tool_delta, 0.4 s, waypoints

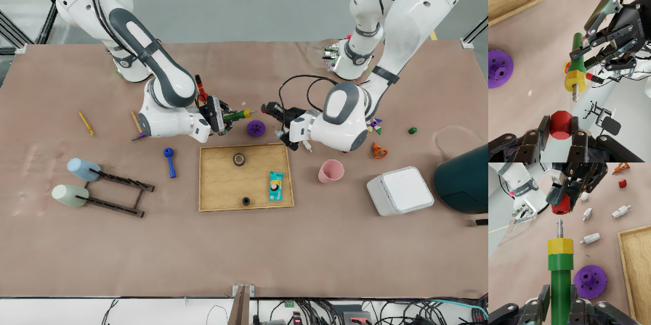R -53 777 473, 69 58 43, 18 43 -89, 24. L 70 726 473, -65 46 60, -56 -83 2, 26. Camera 933, -2 94 34, 100 2 0

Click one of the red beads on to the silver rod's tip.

R500500500499500501477 L513514497495503503474
